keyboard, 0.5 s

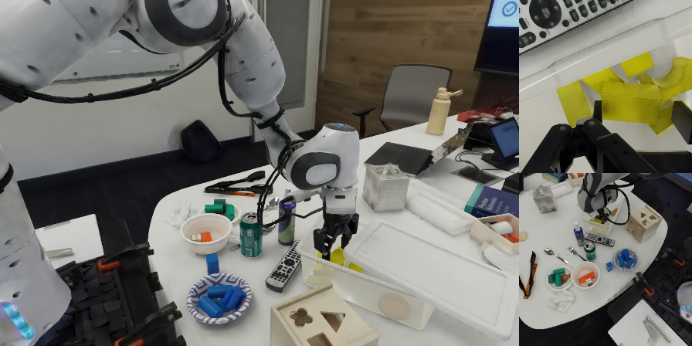R 195 562 676, 5 100 -1, 81 -3 59, 68. Camera 628, 0 44 90, 100 1 0

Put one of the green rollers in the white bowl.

> a27 r117 w27 q7 z9
